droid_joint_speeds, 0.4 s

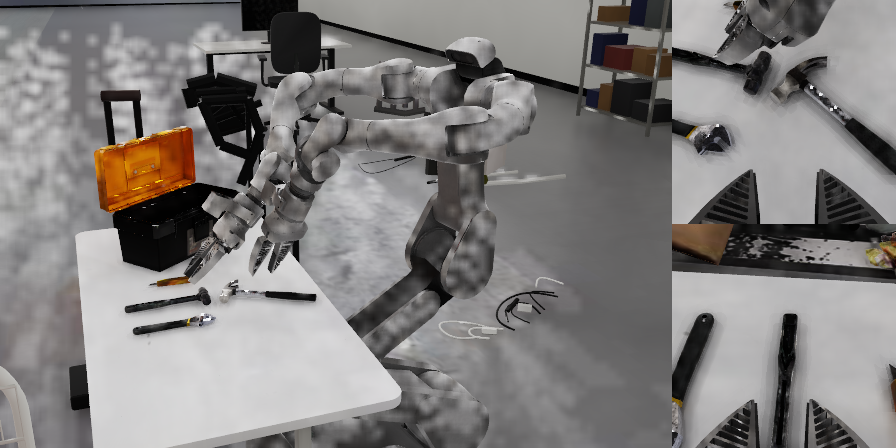R joints 0 -51 -111 -108 118 -1 -56, 418 -178 75, 69 -4 -72, -6 -100 0, 36. L joints -7 43 96 -106 -59 52 -25, 299 -9 133, 22 -42 -88, -97 -20 -15, 44. Base. Camera 914 1468 824, -45 -82 -34, -88 48 0

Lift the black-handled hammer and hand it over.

[0.35, -0.42, -0.23, -0.28, -0.19, -0.45, 0.48, 0.70, 0.31, -0.26, -0.35, 0.06, -0.67, 0.39, 0.90, 0.62, 0.000, 0.000, 0.000]
